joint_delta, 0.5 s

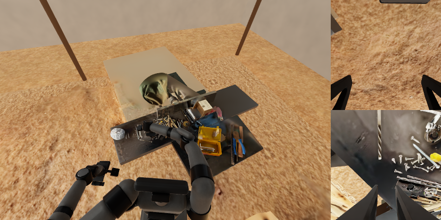R joints -67 -10 -73 -67 11 72 -55, 451 112 87, 1 -1 -100, 99 -13 2, 23. L joints -93 132 -110 -133 -20 -3 -64, 125 370 140, 1 0 -100, -100 0 -1, 89. Camera -117 -14 1102, 64 3 -77, 6 -100 1

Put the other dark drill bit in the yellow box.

R515374508649454472463501
